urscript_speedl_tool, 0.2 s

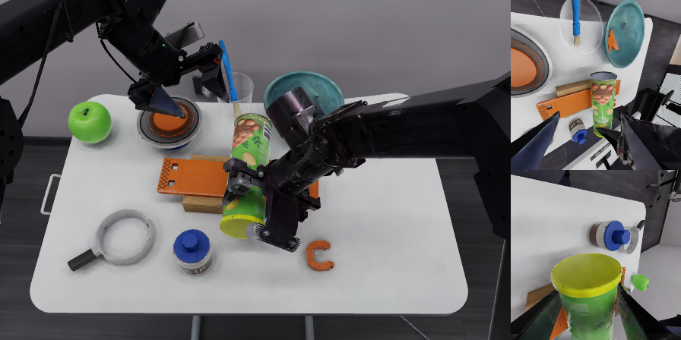R -24 621 318, -60 80 -7, -80 -59 8, 66. L -94 545 467, 52 85 -7, 85 -53 -7, 86. Camera 708, -1 85 53, 100 1 0

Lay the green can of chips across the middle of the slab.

speedl(in_tool([0.000, 0.000, 0.002, 0.00, 0.00, 0.00]), a=5) # right
rq_move(109) # right
speedl(in_tool([0.000, 0.000, 0.000, 0.00, 0.00, 0.00]), a=5) # left
rq_move(0) # left
